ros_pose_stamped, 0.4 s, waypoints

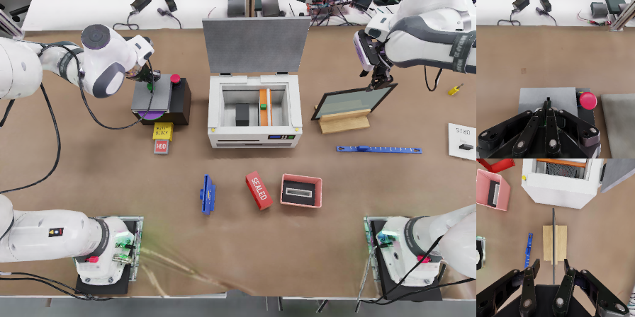R 490 -382 244, -3 -1 -100, 99 14 -3, 55. L 575 387 153, 34 -1 -94, -2 -100 0, 1. Camera -14 35 938, 32 2 -95, 0 -100 -2
right_pose: {position: {x: 0.4897, y: -0.3822, z: 0.2439}, orientation: {x: -0.657, y: -0.754, z: 0.011, w: 0.008}}
right_gripper: {position: 0.0547}
left_pose: {position: {x: 0.5749, y: 0.3866, z: 0.1529}, orientation: {x: 0.985, y: -0.013, z: 0.171, w: 0.001}}
left_gripper: {position: 0.0006}

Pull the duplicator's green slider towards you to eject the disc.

right_gripper: {position: 0.0553}
left_pose: {position: {x: 0.5540, y: 0.3877, z: 0.1590}, orientation: {x: 0.985, y: -0.010, z: 0.170, w: -0.001}}
left_gripper: {position: 0.0001}
